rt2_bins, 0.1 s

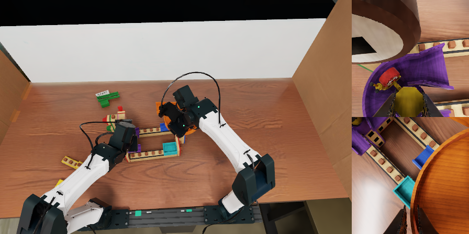R 293 -37 230, 25 41 -88, 82 -57 -3, 13. L 297 155 152, 69 0 -73, -3 -100 -3, 24. Camera -150 -30 964, 56 -2 -83, -4 -100 0

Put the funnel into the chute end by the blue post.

0 128 127 130 128 128 128 181 126 128 131 128 128 128 162
